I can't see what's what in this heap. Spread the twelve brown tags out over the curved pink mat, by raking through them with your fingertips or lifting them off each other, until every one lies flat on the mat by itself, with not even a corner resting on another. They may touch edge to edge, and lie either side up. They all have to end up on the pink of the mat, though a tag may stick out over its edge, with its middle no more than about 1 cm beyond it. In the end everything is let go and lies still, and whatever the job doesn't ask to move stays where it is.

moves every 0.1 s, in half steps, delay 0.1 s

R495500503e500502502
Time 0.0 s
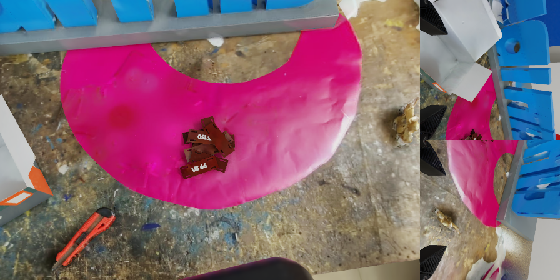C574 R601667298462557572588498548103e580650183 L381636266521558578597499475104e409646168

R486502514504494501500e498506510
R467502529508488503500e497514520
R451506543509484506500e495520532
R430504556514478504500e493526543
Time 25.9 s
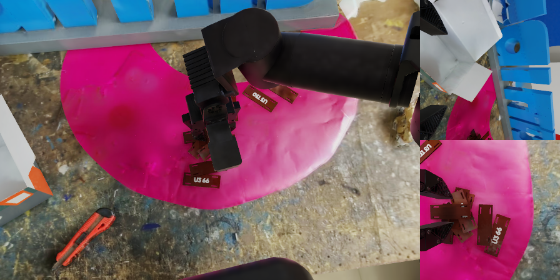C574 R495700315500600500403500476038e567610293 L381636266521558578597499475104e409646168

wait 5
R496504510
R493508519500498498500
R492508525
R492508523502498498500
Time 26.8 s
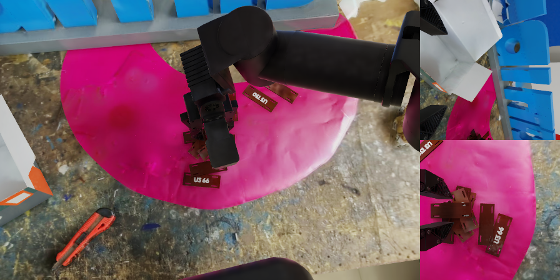C574 R494702317501600500403501475038e564610293 L381636266521558578597499475104e409646168

R495510521503498496500
R496508514
R498510510
R501514506
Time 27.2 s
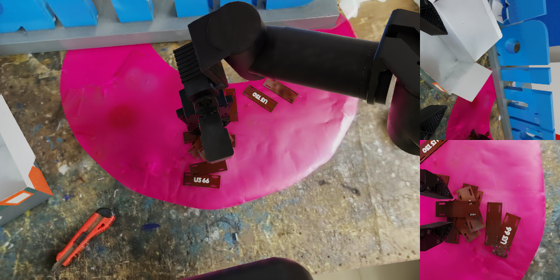C574 R493704320503600501403503475038e561610293 L381636266521558578597499475104e409646168

R502516502
R500508500500498500479
R502502500500498500479
R502500502500500500484
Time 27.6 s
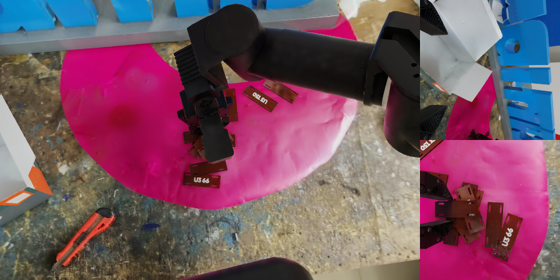C574 R493705320503600500404503474027e560611293 L381636266521558578597499475104e409646168

R502500502500500500491
R502488502505500505491
R499476504509500509491
R501468504505518507490
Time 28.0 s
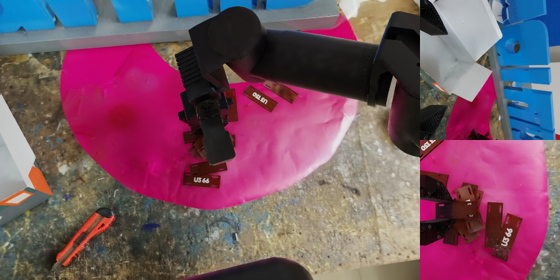C574 R493704320500600503403501474027e563611293 L381636266521558578597499475104e409646168

R499466504502534502490
R498482500502522502490
R498494498
hold
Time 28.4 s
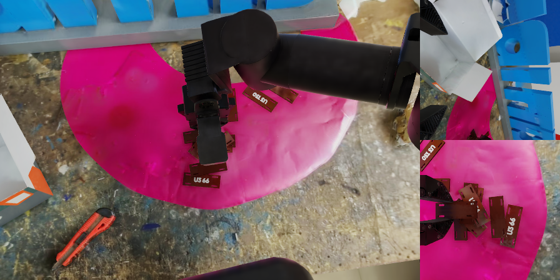C574 R493700320499600505401500488027e568610293 L381636266521558578597499475104e409646168

hold
hold
R501498504
hold
hold
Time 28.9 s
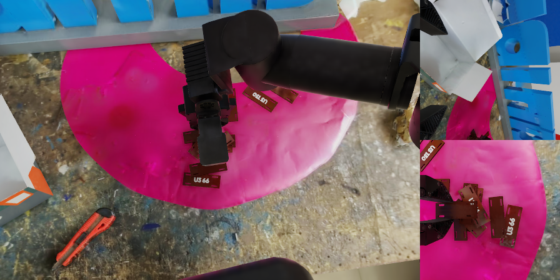C574 R493700320499600505401500489027e571610292 L381636266521558578597499475104e409646168

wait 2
R531502511498508500490e523498496
R599504528498524500490e577494484
R654502536500538498490e619490466
R636500525500534498490e603490466
R562500506500516500490e548496481
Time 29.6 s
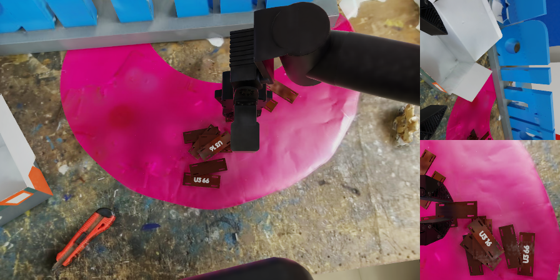C574 R517700327501600505400501509027e583609289 L381636266521558578597499475104e409646168

R509500497
R495500495
hold
hold
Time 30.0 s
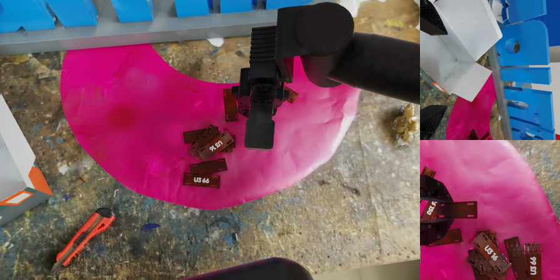C574 R518700326500600505401500511027e587609287 L381636266521558578597499475104e409646168

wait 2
R500512500
R500524500
R502530498
R501530496
R500530498
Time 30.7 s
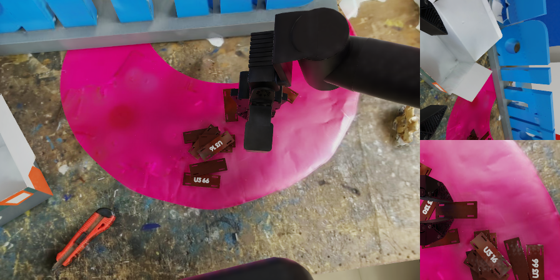C574 R517704327500600505401500511027e586610287 L381636266521558578597499475104e409646168

R502532498
R503520496
R503508496498498500514
R503506496498498500513
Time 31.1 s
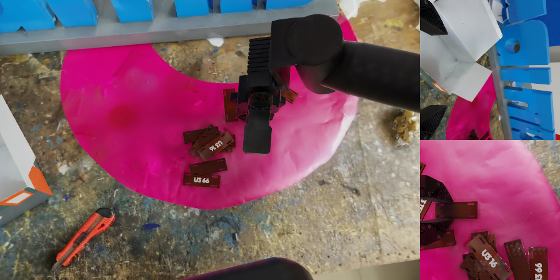C574 R517708327500600505401499510028e585612287 L381636266521558578597499475104e409646168

R502494498498500498510
R500482498
R500476500500516500500
R502478502500534502500
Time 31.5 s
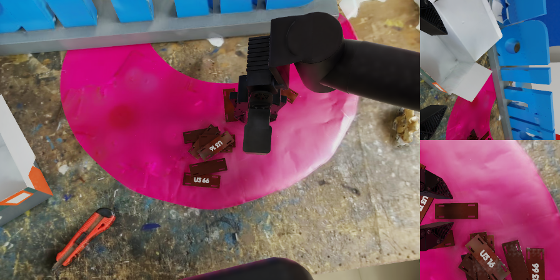C574 R517705326501600504401500515038e586611287 L381636266521558578597499475104e409646168

R502482498498540502500
R501484496498538502500
R498482498498538502500
R501482496498538502500
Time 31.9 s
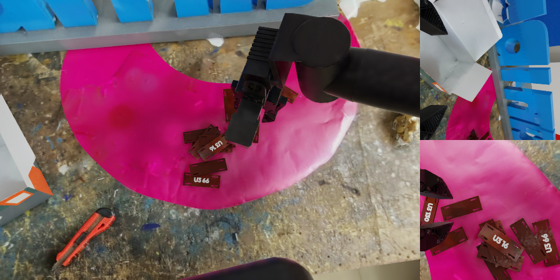C574 R518702327501600503408500540038e589612285 L381636266521558578597499475104e409646168

R500482498498538502500
R501484496498540502500
R498482498498540502500
R499482496498538502500
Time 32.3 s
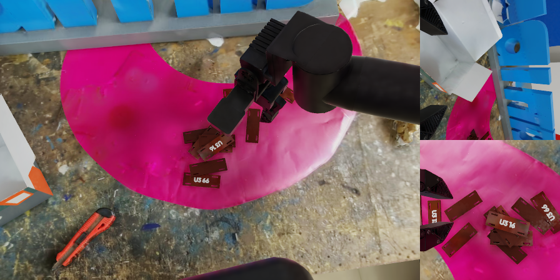C574 R518698327501600501426500568038e590613284 L381636266521558578597499475104e409646168

R498490498498520502500
R497498495
hold
hold
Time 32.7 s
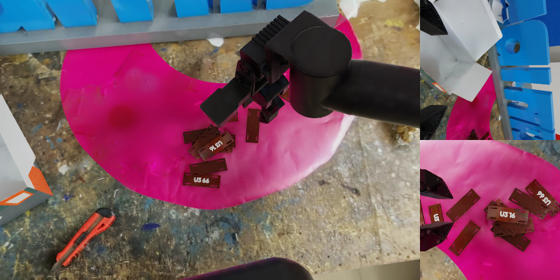C574 R518696326500600501433500574038e589614284 L381636266521558578597499475104e409646168

hold
R491504493500502500500e494504501
R465512476500506500500e477514506
R434518455500508498500e454524511
R413522434500508500500e437532512
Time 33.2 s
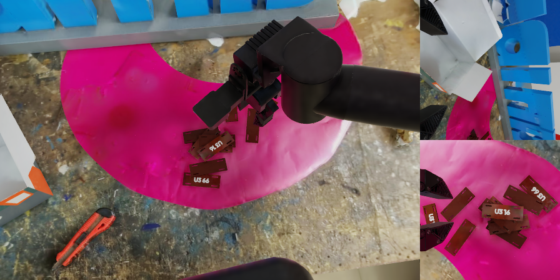C574 R511698323501600501437500577038e585617285 L381636266521558578597499475104e409646168

R413520425498508502500e436534510
R426516432498506502500e444530505
R453510452500504500500e461520502
R481504477e484508501
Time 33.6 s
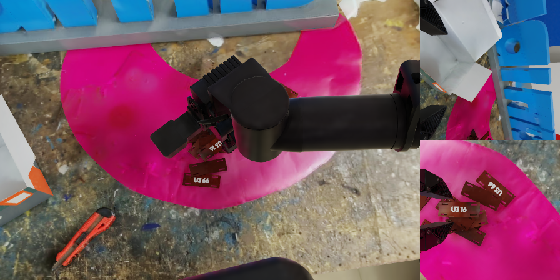C574 R497701310500600500441500581038e575622286 L381636266521558578597499475104e409646168

R497502493
hold
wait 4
R496510501509502507500
R493520503518502515500
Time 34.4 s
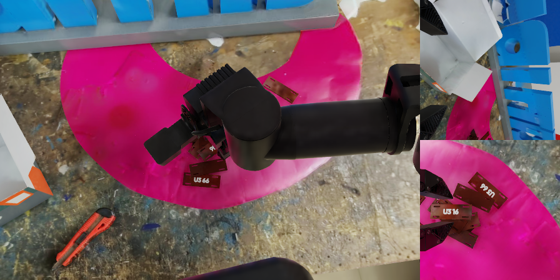C574 R495701311498600504442495581038e575623286 L381636266521558578597499475104e409646168

R501522494513502510500
R506522491
R503522496
R504516501
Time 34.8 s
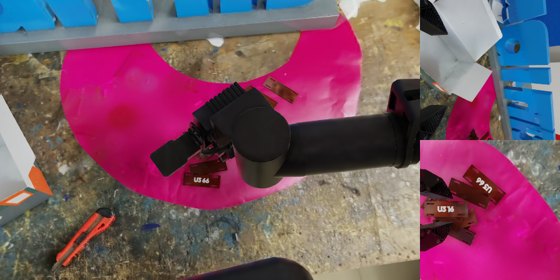C574 R495705310493599510443488581038e577626284 L381636266521558578597499475104e409646168

R502508500500500500479
R500502500500500500479
R500502500500500500484
R500502498500500500491
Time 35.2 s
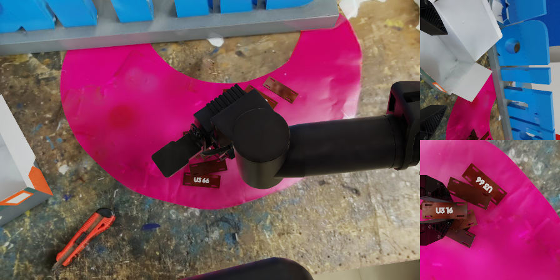C574 R495706310493599510443488581027e576626284 L381636266521558578597499475104e409646168

R502490498489500492491
R503478496478500484491
R497466508487518492490
R494464513498534500490
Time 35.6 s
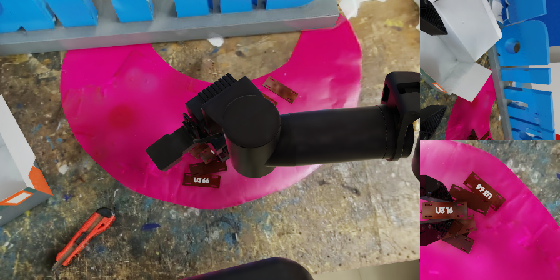C574 R496703309500600500447500585027e573624286 L381636266521558578597499475104e409646168

R496480501500522500490
R494480499500510500490
R498474502500510500490
R497480504502508502490
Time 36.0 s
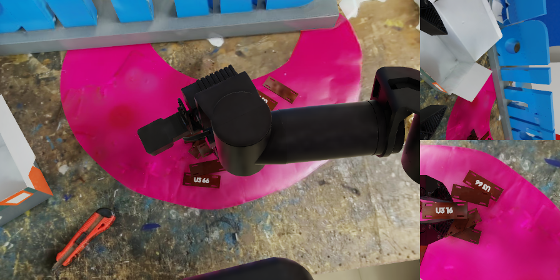C574 R496699309501600499458501591027e571624287 L381636266521558578597499475104e409646168

R497490504
hold
hold
hold
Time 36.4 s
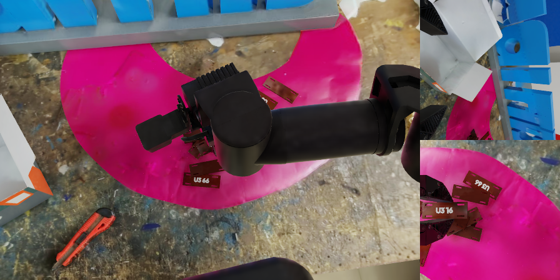C574 R496698310500600500459500591027e573623286 L381636266521558578597499475104e409646168

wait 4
R515502508e512498498
R558510531498500498490e548492491
R611516552e591484478
R648514564e617476464
R659508557e619472454
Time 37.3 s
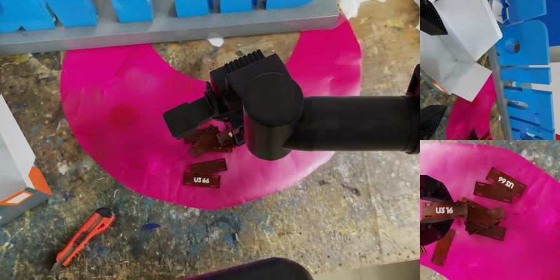C574 R514700318500600500458501591027e585620283 L381636266521558578597499475104e409646168

R639502542e601472453
R594500523500502500490e564478466
R539500508e529490484
R508500501
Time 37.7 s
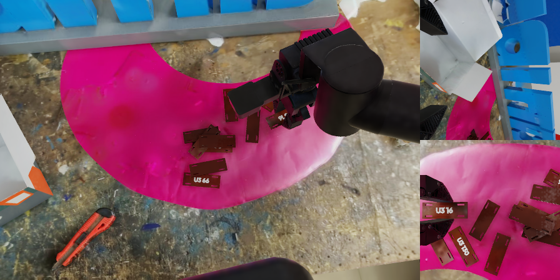C574 R534700324501600500459500591027e599616277 L381636266521558578597499475104e409646168

hold
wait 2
R498512498
R498522498
R498530498
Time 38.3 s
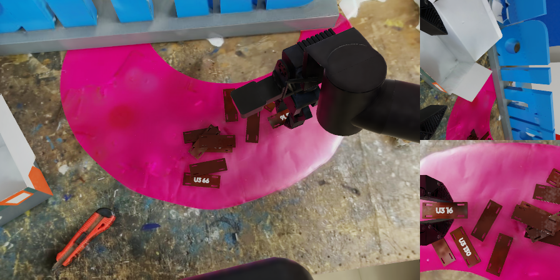C574 R534702324500600500459500591027e599617276 L381636266521558578597499475104e409646168

R500532498
R501532496
R501530496
R500518498
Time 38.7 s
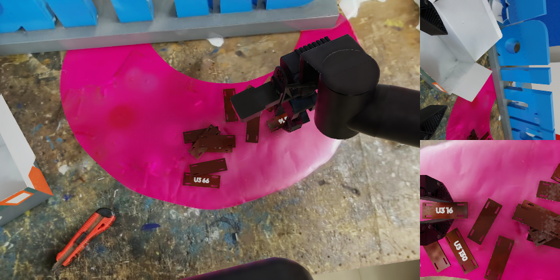C574 R534708324500600500459500591027e599619276 L381636266521558578597499475104e409646168

R500508498500500500514
R500502500502500500513
R500488500500500500510
R500476500
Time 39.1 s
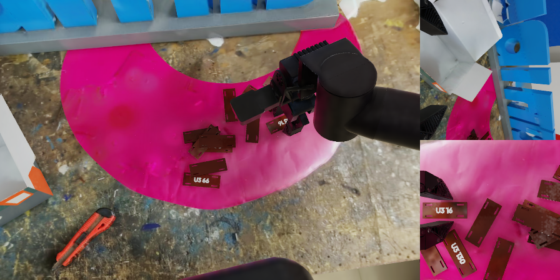C574 R534708324500600500459501591038e599619276 L381636266521558578597499475104e409646168

R499468504499516508500
R500468502498530514500
R502470502498536516500
R498470500497536518500
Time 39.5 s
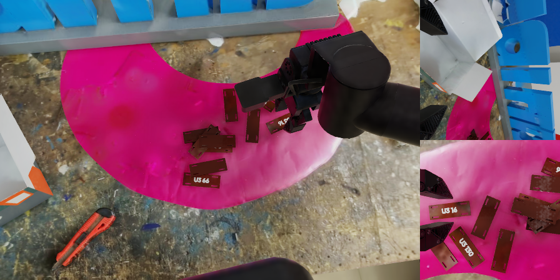C574 R534702324492600498476500597038e601619274 L381636266521558578597499475104e409646168

R500482500498520510500
R500482500499516508500
R498476498496520510500
R502482502499514506500
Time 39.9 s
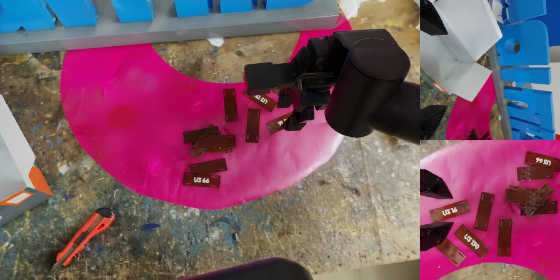C574 R533697324484599498492500600038e603619272 L381636266521558578597499475104e409646168

R502494502
hold
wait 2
R482504497e491506505
R439514488e462522520
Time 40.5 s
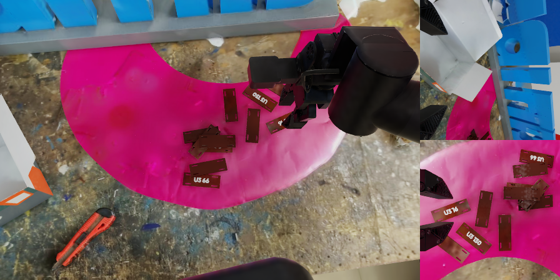C574 R533697324483599499494500600038e600621273 L381636266521558578597499475104e409646168

R387522472500500502500e425540537
R353524457e398546543
R350518448e387542539
R371508447e396532528
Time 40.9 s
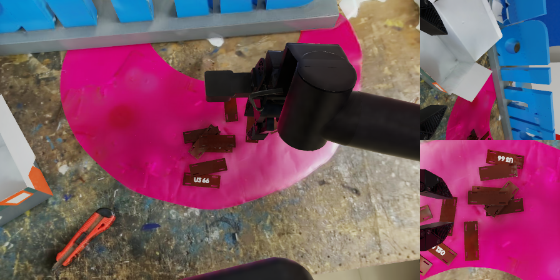C574 R508701317483599499496500600038e587627278 L381636266521558578597499475104e409646168

R415502464e428520517
R464500486e468508507
R494500499
hold
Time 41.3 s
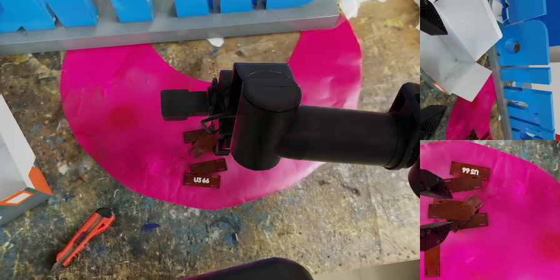C574 R497701312482598499494500600038e577631281 L381636266521558578597499475104e409646168

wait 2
R510506504506500499500
R520512503510502500500
R523514498508504499500
R521516497510506500500
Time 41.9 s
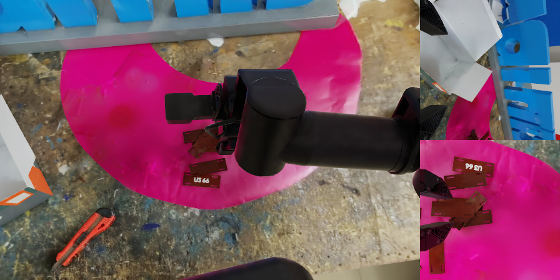C574 R500703313483598504496495600038e579632279 L381636266521558578597499475104e409646168

R516516501514506500500
R511514496506502501500
R503514494
R500516500
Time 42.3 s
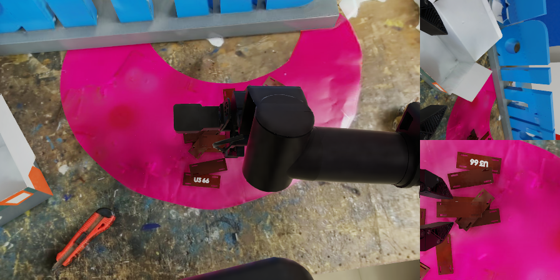C574 R502705313483598511498489599038e581634276 L381636266521558578597499475104e409646168

R500514498
R498506498500500500479
R498502500500500500479
R498500500500500500484
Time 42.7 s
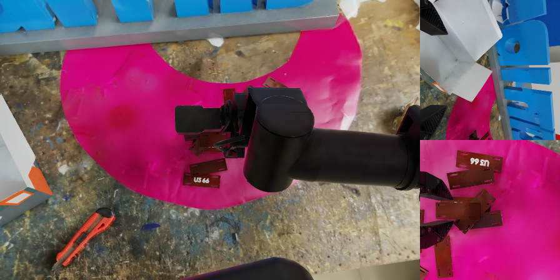C574 R502707313483598510498489599027e581635276 L381636266521558578597499475104e409646168

R500502502500500500491
R500490500489498494491
R500478498476496486491
R499466506485482490490
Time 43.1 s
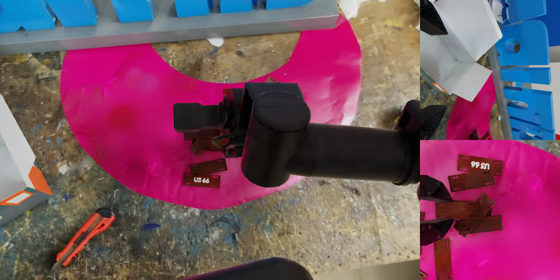C574 R503706311487599500496500600027e580631279 L381636266521558578597499475104e409646168

R498462514501466496490
R505468507502460498490
R506468503500460498490e523466510
R506480503500478500490e514484502
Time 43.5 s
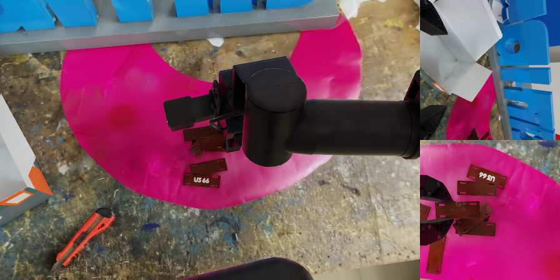C574 R502699312489599496470500595027e580623284 L381636266521558578597499475104e409646168

R502494502
hold
hold
hold
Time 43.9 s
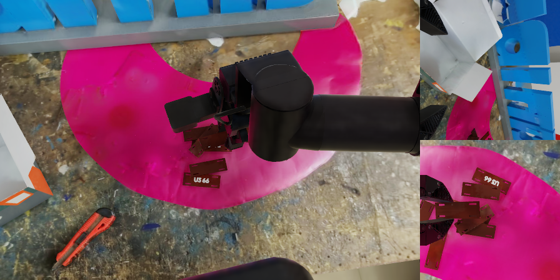C574 R502698313489599496468500595027e584622283 L381636266521558578597499475104e409646168

R515504494e515498494
R554514480500496498490e552496478
R598524457500492498490e592492454
R622526430500490498490e618484432
R625518414498490498490e618474421
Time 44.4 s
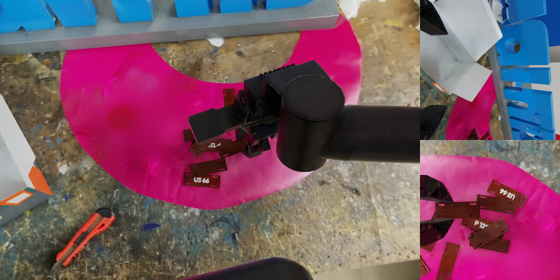C574 R518701306490599497463499593027e596620276 L381636266521558578597499475104e409646168

R601510415496492499490e597470426
R564504439e561476447
R527502470e526490476
R506502491
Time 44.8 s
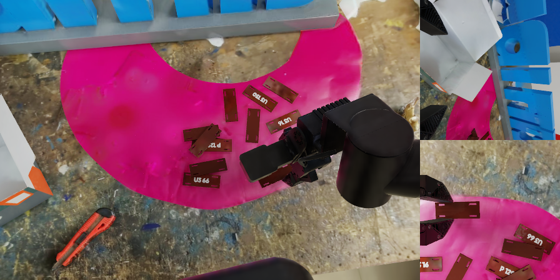C574 R532702294490599495460500592027e610616266 L381636266521558578597499475104e409646168

hold
hold
hold
R500508500
R500514500
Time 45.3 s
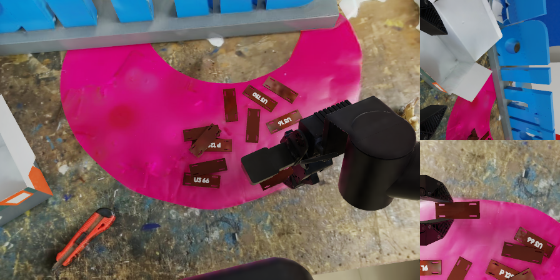C574 R532703294490599495460500592027e611616266 L381636266521558578597499475104e409646168

R500518498
R498512498
R498512498
R498514500
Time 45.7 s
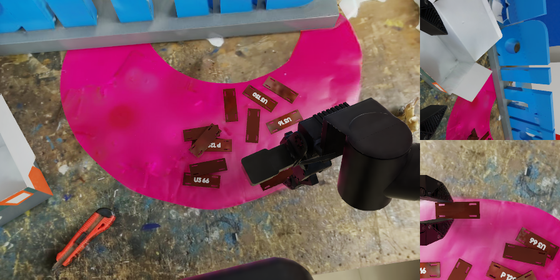C574 R532705294490599496460500592027e611617265 L381636266521558578597499475104e409646168

R500514498
R500512498
R498510498
R498506498500498500514
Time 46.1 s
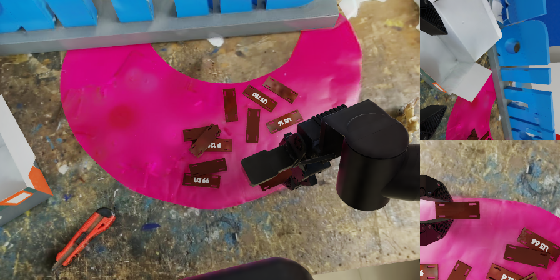C574 R532708294490599495460500592027e610617265 L381636266521558578597499475104e409646168

R498504498500498500513
R500492498500500500510
R500480500
R500476502503484496500
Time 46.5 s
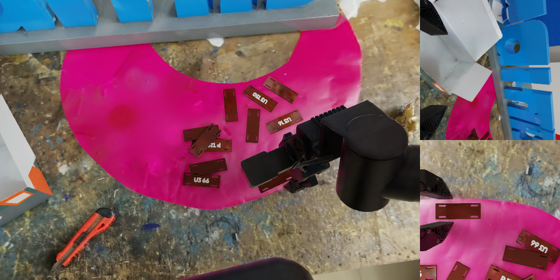C574 R532706293490599495459500591038e610617266 L381636266521558578597499475104e409646168

R500480502505466495500
R500490500503478496500
R504496501
R504500501
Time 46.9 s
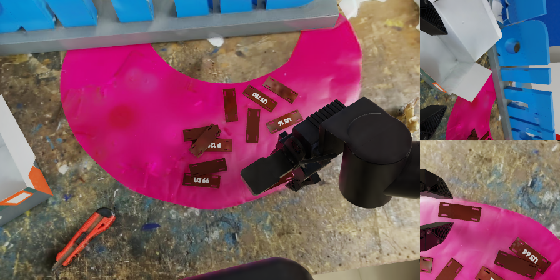C574 R532704294493600496447499585038e610615267 L381636266521558578597499475104e409646168

hold
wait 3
R491500505500498500500e493502507
R468502521500492500500e472508526
R433500540502484500500e444516550
